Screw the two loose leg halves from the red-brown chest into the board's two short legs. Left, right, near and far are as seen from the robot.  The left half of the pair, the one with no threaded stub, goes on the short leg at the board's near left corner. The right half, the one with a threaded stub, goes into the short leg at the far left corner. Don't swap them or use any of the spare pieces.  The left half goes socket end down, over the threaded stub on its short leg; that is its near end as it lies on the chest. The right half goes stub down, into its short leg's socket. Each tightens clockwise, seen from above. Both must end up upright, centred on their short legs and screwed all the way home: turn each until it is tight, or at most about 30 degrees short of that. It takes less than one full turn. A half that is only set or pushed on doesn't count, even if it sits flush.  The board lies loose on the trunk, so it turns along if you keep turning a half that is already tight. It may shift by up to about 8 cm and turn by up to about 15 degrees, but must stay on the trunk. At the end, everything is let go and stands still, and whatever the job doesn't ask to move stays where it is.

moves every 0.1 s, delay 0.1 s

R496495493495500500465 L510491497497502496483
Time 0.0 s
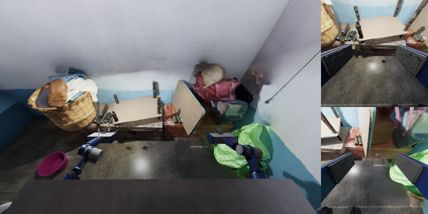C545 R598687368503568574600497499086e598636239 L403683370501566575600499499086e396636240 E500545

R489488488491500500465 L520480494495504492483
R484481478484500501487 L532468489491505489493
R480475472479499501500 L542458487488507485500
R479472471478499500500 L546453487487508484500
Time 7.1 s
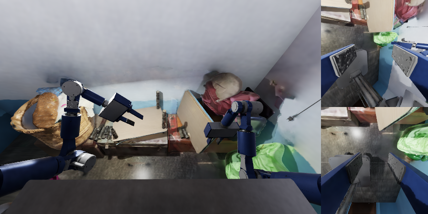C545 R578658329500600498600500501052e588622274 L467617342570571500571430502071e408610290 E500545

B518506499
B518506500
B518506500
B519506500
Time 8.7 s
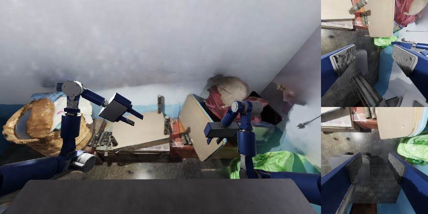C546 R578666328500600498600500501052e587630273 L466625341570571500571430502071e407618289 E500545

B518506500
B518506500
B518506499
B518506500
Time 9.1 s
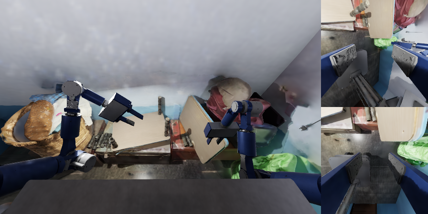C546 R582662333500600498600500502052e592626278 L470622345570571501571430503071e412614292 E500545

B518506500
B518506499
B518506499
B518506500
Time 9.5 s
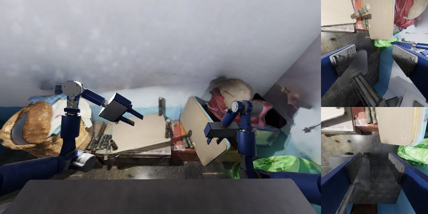C546 R577665331500600498600500501052e587628275 L466624343570571500571430502071e407617291 E500545

B518506500
B518506500
B518506500
B518506499
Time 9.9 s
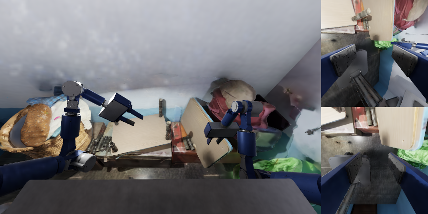C546 R577660330500600498600500503052e587624275 L465619341570571501571430503071e407612288 E500545

B518506499
B518506500
B518505500
B519505499
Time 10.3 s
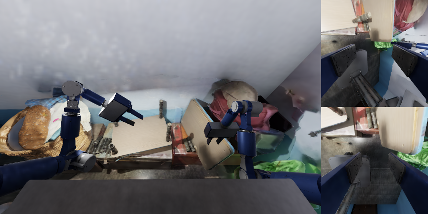C545 R580661332500600498600500501052e590625277 L468620345570571500571430502071e410613293 E500545

B519506500
B518506500
B518506500
B518506500
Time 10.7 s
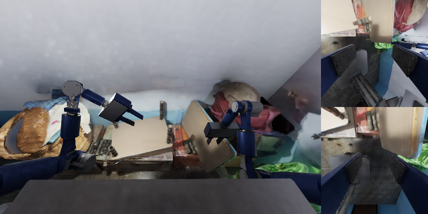C546 R580665331500600498600500502052e590629276 L468624343570571501571430503071e410617290 E500545

B518506499
B518506499
B518506499
B518506500
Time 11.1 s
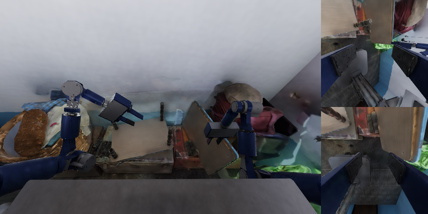C546 R580665332500600498600500501052e590629276 L469624345570571500571430502071e410617293 E500545

B518506500
B518506500
B518506499
B518506499
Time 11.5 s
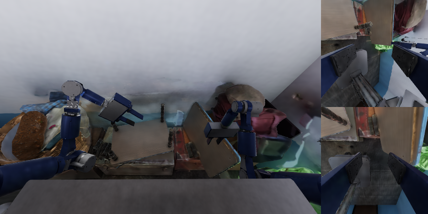C545 R580663333500600498600500503052e590627278 L467623344570571501571430503071e409615291 E500545

B518506500
B518506500
B518506500
B518506500
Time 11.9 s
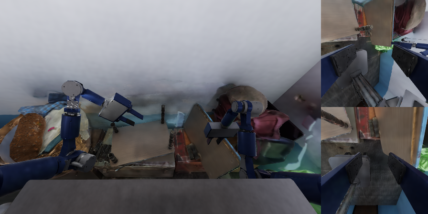C545 R580663331500600498600500501052e589627276 L468622344570571500571430502071e409615291 E500545

B518505499
B518505499
B518505500
B519506500
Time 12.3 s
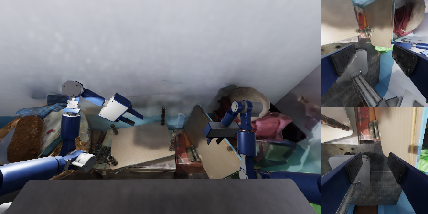C545 R579664329500600498600500502052e588628274 L467623342570571500571430502071e408616289 E500545

B519506500
B519506499
B518506500
B518506500
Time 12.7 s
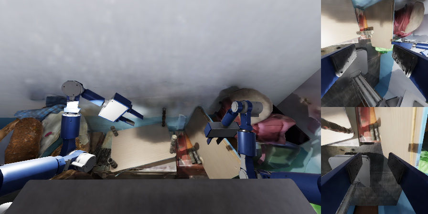C545 R582664333500600498600500501052e592628277 L470623345570571500571430502071e412616293 E500545

B518506499
B518506499
B518506500
B518506500
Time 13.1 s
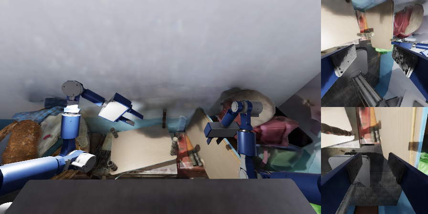C546 R578663329500600498600500502052e587627274 L466622341570571500571430502071e407615289 E500545

B518506500
B518506500
B518506500
B518506500
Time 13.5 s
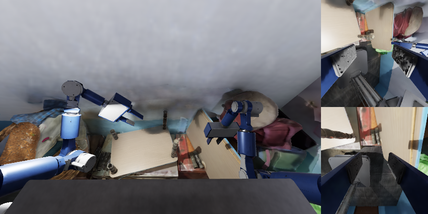C545 R579663335500600498600500501052e588626279 L467622347570571500571430502071e408615295 E500545

B518506499
B518506499
B518506500
B513504500
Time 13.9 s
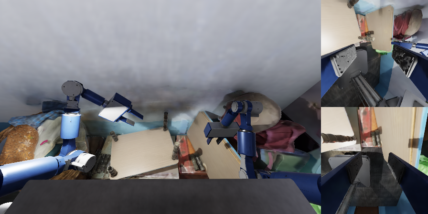C545 R578659333500600498600500501052e587623277 L466618346570571500571430502071e407611294 E500545

B509503500
hold
hold
hold
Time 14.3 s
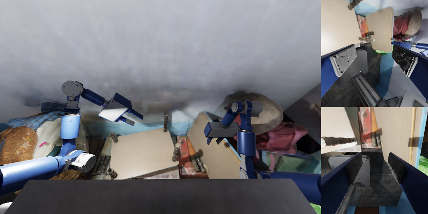C545 R580662333500600498600500502052e590626278 L469621346570571500571430502071e410614293 E500545

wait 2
R500507500e500507499 L500507500e500507500
R500514500e500514499 L500514500e500515500
R500517500e500518499 L500518500e500518500
R500518500e500518499 L500518500e500518500
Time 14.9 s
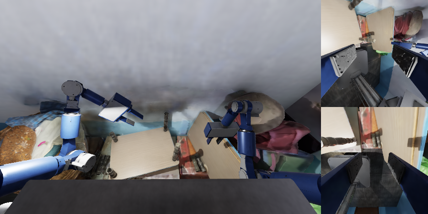C545 R579663331500600498600500502052e589626276 L467622343570571501571430502071e409615290 E500545

R500518500e501518499 L500518500e500518500
R500517500e501518500 L500518500e500518500
R500511500e500512499 L500512500e500512500
R500506500e500507499 L500505500e500506500
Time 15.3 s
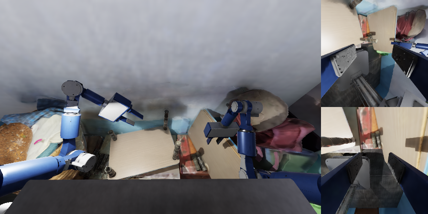C545 R579663331500600498600500501052e588626275 L467622344570571500571430502071e408614292 E500545

R500503500e500504499 L500502500e500503500
R500503500e500505500 L500503500e500504501
R500503500e500505500 L500503500e500505501
R500503500e500506501 L500503500e500505502
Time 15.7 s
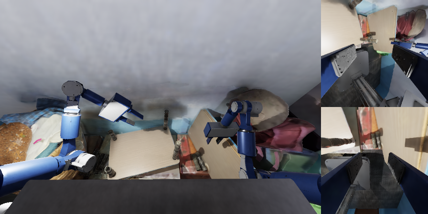C545 R579663332500600499600500501052e588626275 L467622344571571500571429501071e408615292 E500545

R500503500e500507502 L500503500e500506502
R500503500e500505500 L500503500e500505501
R500502500e500504500 L500502500e500503500
R500503500e500504500 L500503500e500504500
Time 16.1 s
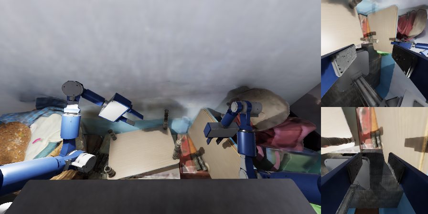C546 R579663329500600498600500500052e588626273 L468621343571571500571429501071e408614291 E500545

R500503500e500505500 L500503500e500505501
R500502500e500506501 L500503499e500505501
R500502500e501506502 L500503499e500506502
R500504500e501505500 L500504500e500504501
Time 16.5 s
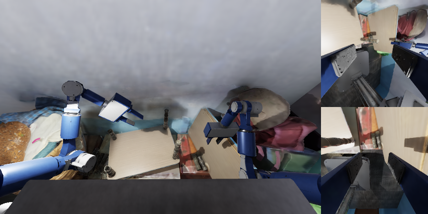C546 R579663329500600498600500500052e588626273 L468622343571571499571429501071e408614291 E500545

R500503500e500504499 L500503500e500503501
R500503500e500504500 L500503500e500504501
R500502500e500505501 L501502500e501504502
Re500505501 Le501503502
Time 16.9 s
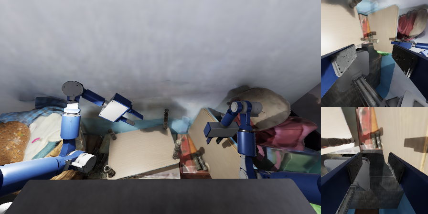C546 R579663329500600499600500500052e588626274 L468622343571571499571429501071e408615291 E500545

Re500503500 Le500502501
Re500501499 Le500500500
Re500501499 Le500500500
Re500501499 Le500500500
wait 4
R500513498502499501500
R500526497504498501500
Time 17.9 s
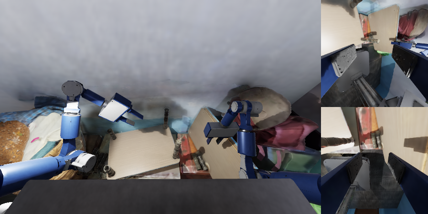C545 R581665332500600501600500502052e591629272 L469623344570571500571430502071e411616292 E500545

R499543495506497501500
R499555492507496501500
R499558491507495501500
R499560491507495501500
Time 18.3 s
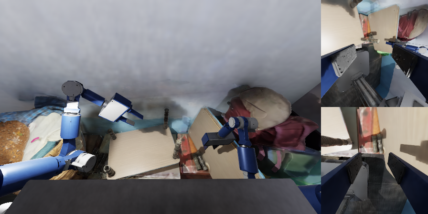C545 R580686330498599511600501508052e592635256 L469623344570571500571430502071e411616292 E500545

R499558493508496500500
R499558491508496500500
R499559491508496501500
R499559491508496501500
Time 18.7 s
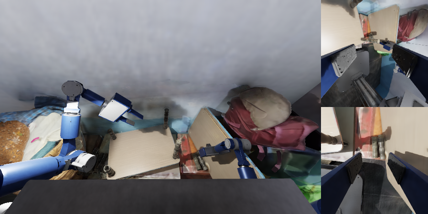C545 R581711327496597523599500514052e594638240 L469623344570571500571430502071e411616292 E500545

R499552495505497500500
R500544497503498500500
R500534498
R500527499
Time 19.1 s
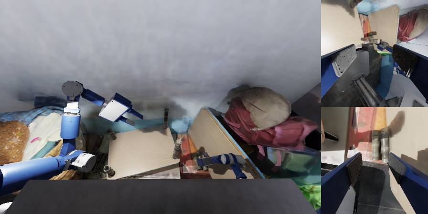C545 R581731324495596528599500517052e595638234 L469623344570571500571430502071e411616292 E500545

R500518500
R500510500
R500504500
R499501500
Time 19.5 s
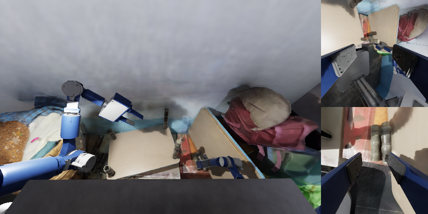C545 R581737324495596528599500517052e595638235 L469623344570571500571430502071e411616292 E500545

hold
hold
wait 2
R500509499
R500517499
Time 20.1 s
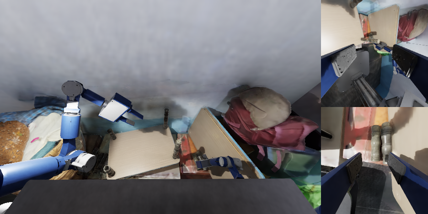C545 R581738324495596528599500517052e594638236 L469623344570571500571430502071e411616292 E500545

R499527499500501500500
R499535500
R499537499
R499534500499501499500
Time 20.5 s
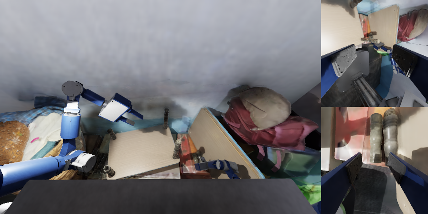C545 R581752324496596528599500516052e593638242 L469623344570571500571430502071e411616292 E500545

R499529501
R499524501
R500519501
R500516499
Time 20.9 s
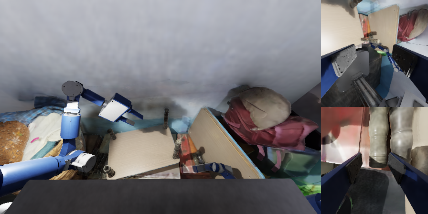C545 R580763323496596527599499516052e591637251 L469623344570571500571430502071e411616292 E500545

R500510501
R500505501
R500502500
hold
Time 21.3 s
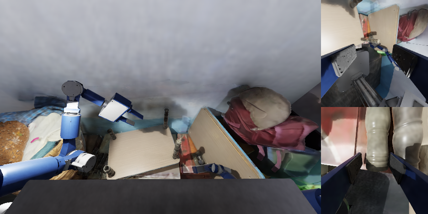C545 R580765324496596527599499515052e591636256 L469623344570571500571430502071e411616292 E500545

hold
hold
R500501500500500500460
R499501500500500500460
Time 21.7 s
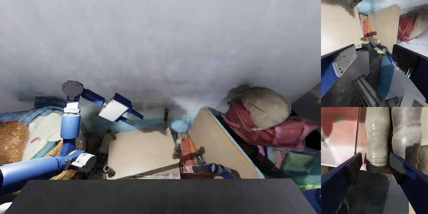C545 R580765324496596528599499515041e591636256 L469623344570571500571430502071e411616292 E500545

R500500500500500500460
R496500499500499501460
R499500500500500500460
hold
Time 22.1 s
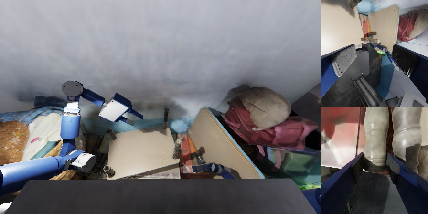C545 R580765325496596528599499516041e591636256 L469623344570571500571430502071e411616292 E500545

hold
hold
hold
R498485500
R496471500
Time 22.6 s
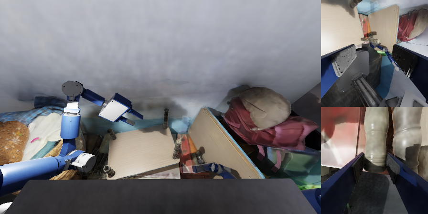C545 R579762325496596528599500515041e591637252 L469623344570571500571430502070e411616292 E500545

R494451502
R491438500501499500490
R492434500500497501490
R494436498499496502490
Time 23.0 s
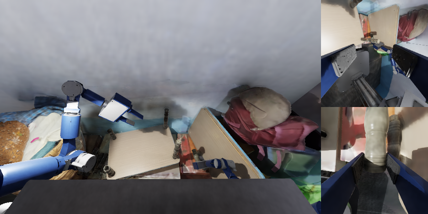C545 R576738325495596528598500518041e592638238 L469623344570571500571430502070e411616292 E500545

R495433503500496502490
R495433504500496502490
R496434504500495502490
R496433504500495502490
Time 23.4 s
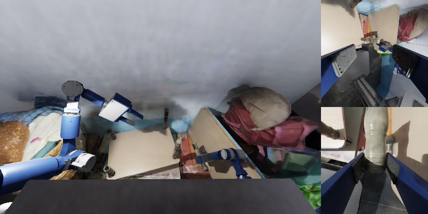C545 R573709325489596526597504525041e595638236 L469623344570571500571430502070e411616292 E500545

R496432505500495502490
R496432506500495502490
R494433506501494502490
R492434506501493503490
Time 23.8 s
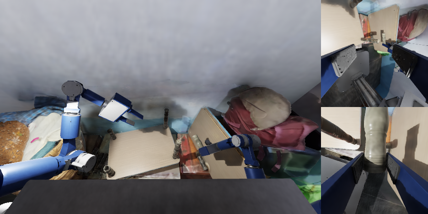C545 R570680327484596525594507533041e598637247 L469623344570571500571430502070e411616292 E500545

R481437508501488506490
R470441510502482508490
R457461509504477511490
R447480510506474514490
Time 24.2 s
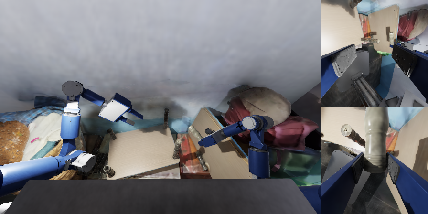C545 R558656332467592523581516556041e597634262 L469623344570571500571430502070e411616292 E500545

R445493508506474515490
R445499508507474515490
R445499508509475515490
R445499507511477516490
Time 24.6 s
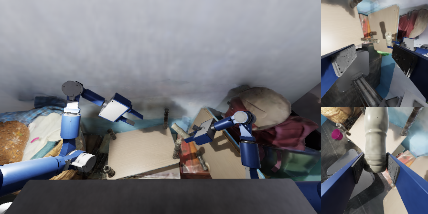C545 R535655334440579512547523585041e593632267 L469623344570571500571430502070e411616292 E500545

R445499507512478517490
R445499508513479517490
R452499507512483515490
R458499505510486513490
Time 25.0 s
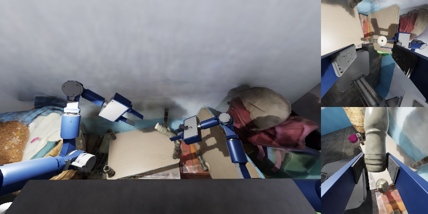C545 R512654337420559504513512598041e588631269 L469623344570571500571430502070e411616292 E500545

R467499504508489511490
R475499503507492509490e494495508
R484499503505495506490e498497506
R491500502503497503490
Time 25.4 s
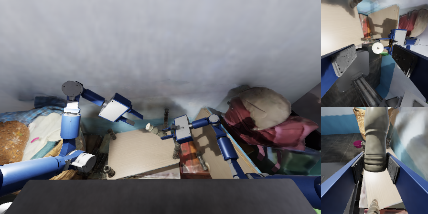C545 R500654339412548498499502600041e584629272 L469623344570571500571430502070e411616292 E500545

R496500501
hold
hold
hold
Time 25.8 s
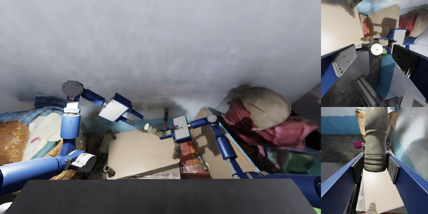C545 R499654339412547498498500600041e584629273 L469623344570571500571430502070e411617291 E500545

L506505497504504500500
L513510494508508501500
L522516491512511501500
L529521490514513501500
L526522493508507500500
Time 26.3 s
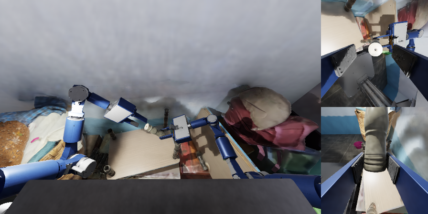C545 R499654339412547498498500600041e584629273 L478629341570572501570432479070e412619288 E500545

L521521498
L517518500
L514514500
L508508500
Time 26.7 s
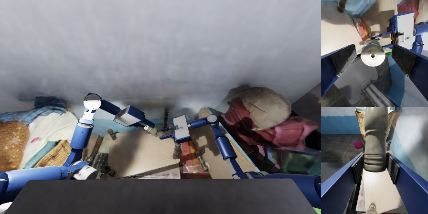C545 R499654339412547498498500600041e584629273 L486636341570571502570432477070e415623284 E500545

L504505500
L502502500
hold
hold
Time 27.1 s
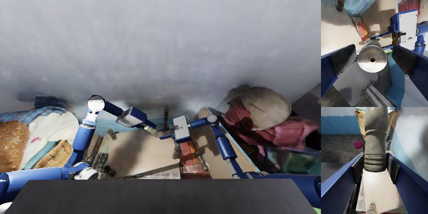C545 R499654339412547498498500600041e584629273 L487637341570571502570432477070e416623283 E500545

hold
L500501500500501500460
L500501500500501500460
L500500500500500500460
L500500500500500500463
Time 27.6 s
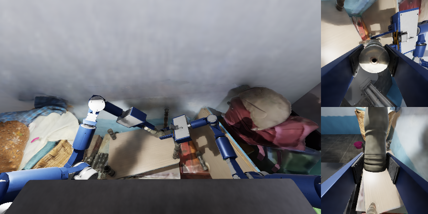C545 R499654339412547498498500600041e584629273 L487637340570571502570432476037e416623283 E500545

L500500500500500500464
L500500500500500500464
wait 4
R500500500500500500533
R500500500500500500533
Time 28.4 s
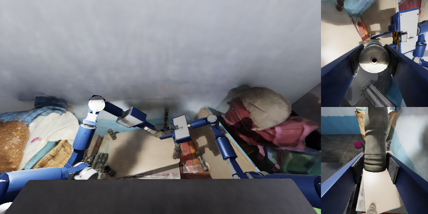C545 R499654339412547498498500600050e584629273 L487637340570571502570432476037e416623283 E500545

R500501500500500500523
hold
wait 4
R512494500 L491491500
R524487500 L481482499
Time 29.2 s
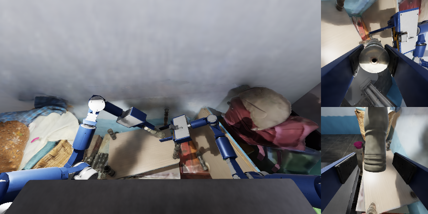C545 R500653338412547498497500600073e586629273 L486636339570571500569432476037e415623284 E500545

R542484500496502497500 L473490495492491504490
R555482500493504493500 L467501492483482507490
R554495499487510485500 L469509491481479508490
R548506497481514480500 L473515490481477509490
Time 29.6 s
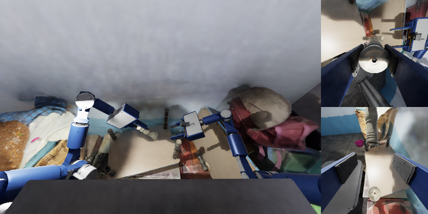C545 R521647339417556499508513599073e594628275 L473634337563577501577437506037e414622284 E500545

R547510497481516478500 L474517489482476509490
R546509497483517478500 L474517489482475508490
R546509496484519479500 L474517490483474508490
R547509497485521478500 L474517490484474509490
